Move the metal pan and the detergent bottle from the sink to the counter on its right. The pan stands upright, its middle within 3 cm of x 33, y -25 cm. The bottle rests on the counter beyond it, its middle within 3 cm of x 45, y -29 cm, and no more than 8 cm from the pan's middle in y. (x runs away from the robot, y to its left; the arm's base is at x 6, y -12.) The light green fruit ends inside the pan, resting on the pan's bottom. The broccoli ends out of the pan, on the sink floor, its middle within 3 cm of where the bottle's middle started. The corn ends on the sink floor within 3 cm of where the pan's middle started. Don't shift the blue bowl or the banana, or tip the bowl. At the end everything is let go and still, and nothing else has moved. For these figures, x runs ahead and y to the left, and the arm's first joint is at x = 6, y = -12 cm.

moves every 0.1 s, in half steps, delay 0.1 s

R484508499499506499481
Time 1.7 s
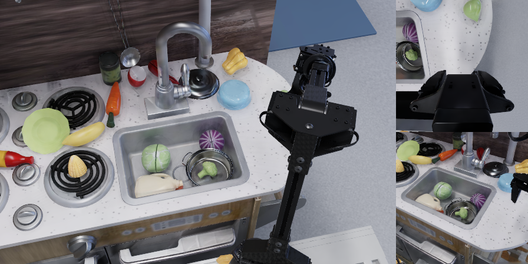C553 R549692401493600505402494482050

R467516500497508497481
R448522498494510495489
R434526501495512493500
R426528500495514493500
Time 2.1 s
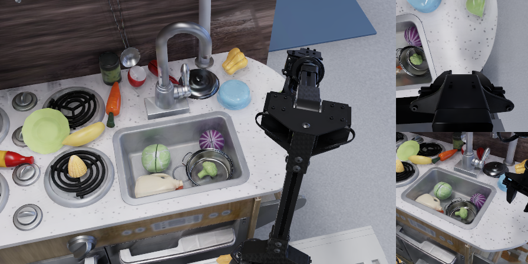C553 R541695400495600502400495497031

R425528502495514493500
R434526501497510494500
R434526501498510493500
R431526501498514493500
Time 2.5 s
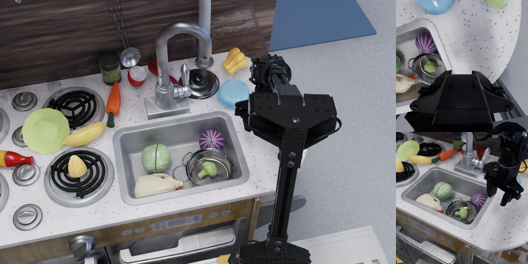C553 R529700400500600499401500513031

R434524501498510493500
R432526503498512493500
R428526504500514494500
R436524504500508494500
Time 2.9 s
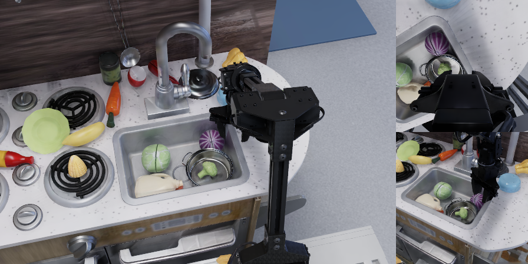C553 R516705398504600495404505529031

R438524505500510494500
R434528504500514494500
R436532504500510494500
R443530502500508494500
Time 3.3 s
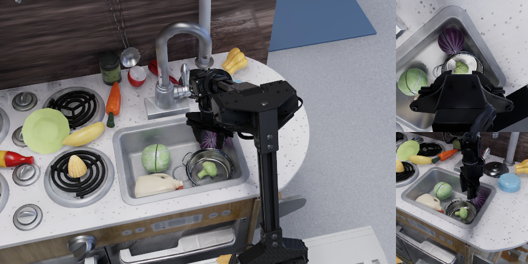C553 R505711398508599493410510541031

R465520503
R472518504503500497500
R476520505503506497500
R477518504503502497500
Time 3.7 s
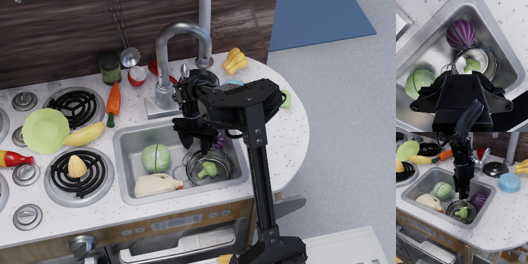C553 R500715398510599491413513548031

R480516504503500497500
R483516506503500500500
R485516505503500500500
R487512505
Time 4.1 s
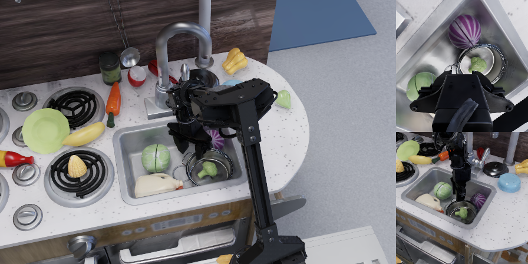C553 R498718397512599490415515551031

R489510506503500500500
R489514506
R492514506504500498500
R492510506
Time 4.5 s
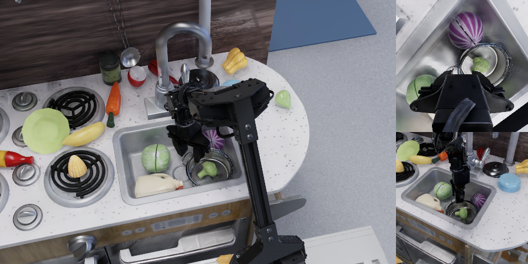C553 R498721397512599490417516554031

R492504506
R492500506
R493500507
R493500507
R493500507
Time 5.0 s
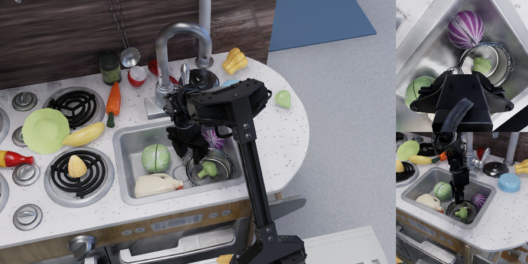C553 R498721397513599490417516553031

R495500506
R497500503
hold
hold
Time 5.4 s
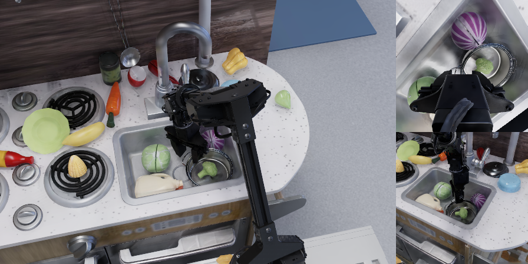C553 R497721398513599491417515553031

hold
R497508500
R497516500
R499514499
R501512496
R503512494
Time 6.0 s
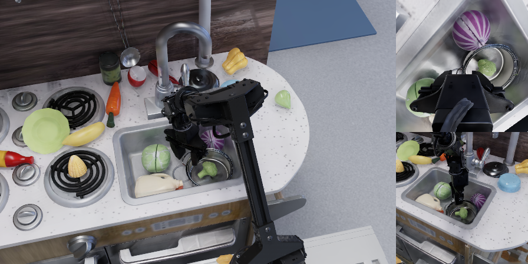C553 R497724398512599492416515552031

R505514491496500499500
R507512490
R507514490
R505514491
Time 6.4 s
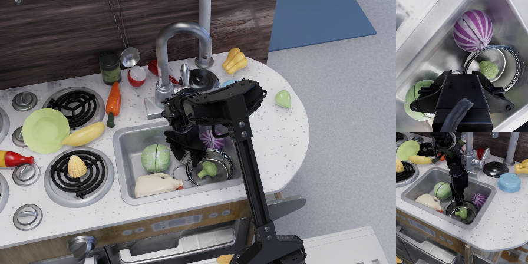C553 R497725398512599492416514552031

R507512493497502500469
R505506494497502500469
R505502494499502499482
R504504493499502499483
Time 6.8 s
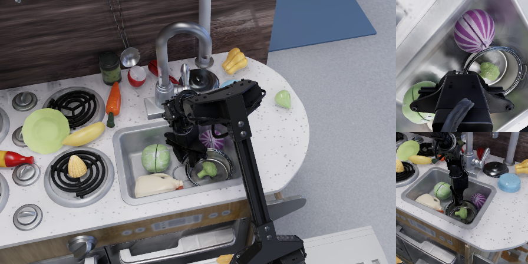C553 R497727398512599492415514551018

R504504493497502500483
R505504494
R504504493
R503504494
R503504494
R501502496
hold
R503502497
R503502497
R501502496
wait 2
R497482503
R490466507501502501490
R489444512
R493426513
R512410517504506504490
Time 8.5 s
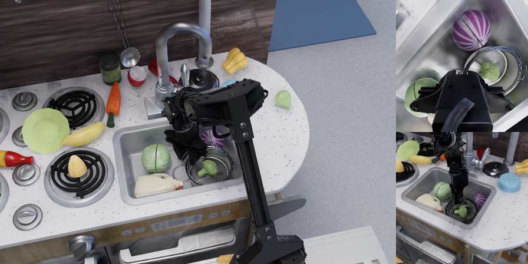C553 R497721397513599491416516552018

R529398522504508504490
R560406523506510503490
R584420524506510503490
R587442521504510501490
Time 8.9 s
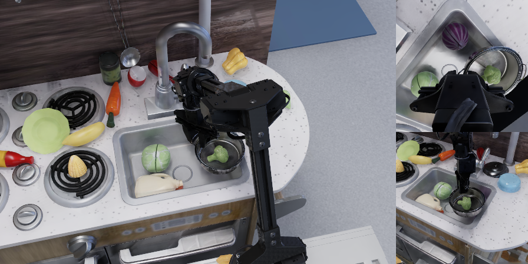C553 R507706399512599490419515556018

R579456518504508501490
R564466513503506500490
R564472516504506498490
R573478518504506498490
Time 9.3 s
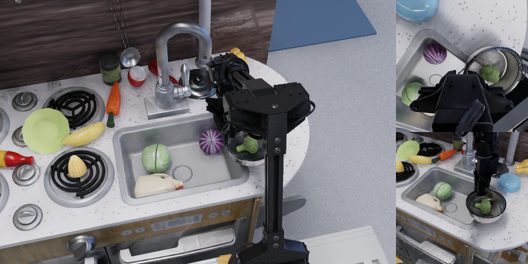C553 R520702400511599489421515560018

R570488516504506501490
R560498515506506500490
R536496514506504500490
R523504513
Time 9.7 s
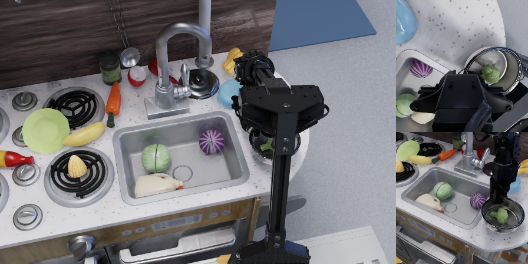C553 R531702400510599487424516563018

R519512515
R516512512
R512508514
R509508514
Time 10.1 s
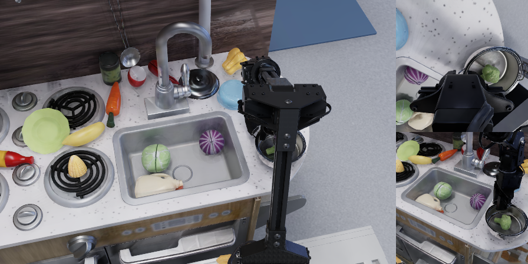C553 R533706401510599488424515563018

R508506512
R506502511
R506502511
R506502514
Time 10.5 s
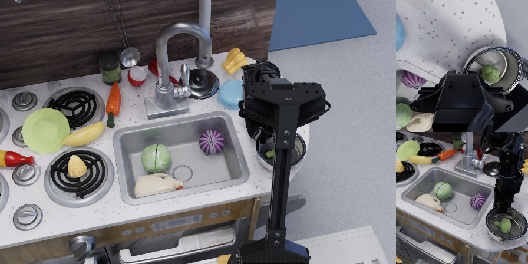C553 R533709401510599487424515563018

R505504513
R505498513
R505496513
R505496513
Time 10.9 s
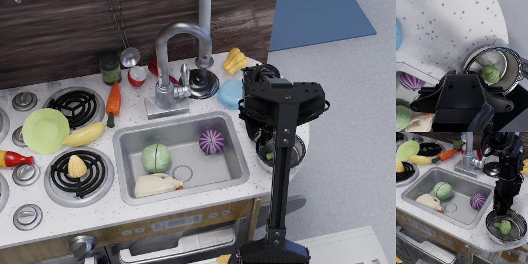C553 R533710401510599487424515563018

R505494513
R505494513
R505496513
R505496513
R502496510
R502498507
R503498506
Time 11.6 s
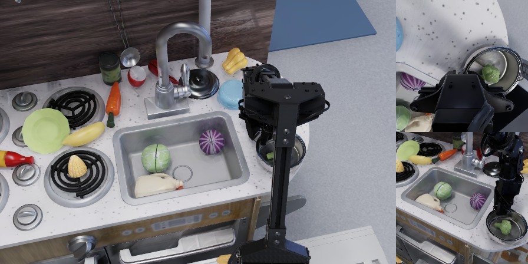C553 R533710401510599488423515562018

R502498504
hold
hold
hold
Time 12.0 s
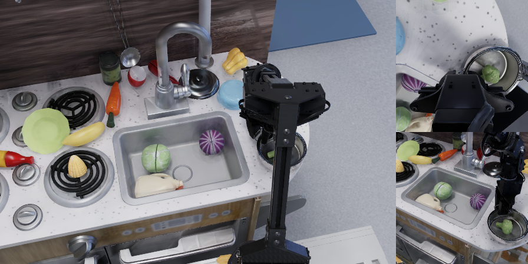C553 R534710402510599489423515563018

hold
R500496500500502500516
R497496500500502500516
R499496499500502500513
hold
R499496499
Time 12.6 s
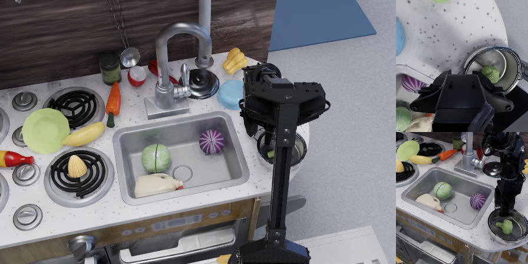C553 R534710402510599489423514563033

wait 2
R497480503500498500500
R496462507
R501464517499484504500
R505470524499470507500
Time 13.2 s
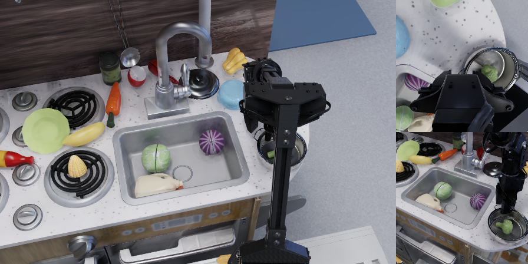C553 R534706404510599491420514558033

R511480526499468507500
R512486525499468507500
R515492525498468509517
R515494525498468509517
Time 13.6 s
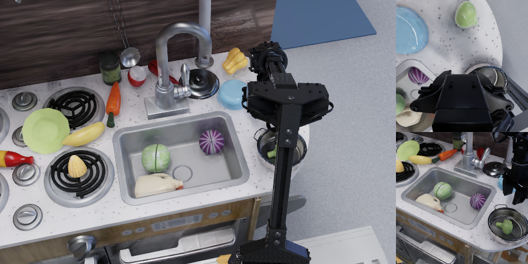C553 R537702411508600494407510534041

R518496525499470507509
R517496526497468506500
R517498526497468506500
R515500525499468507500
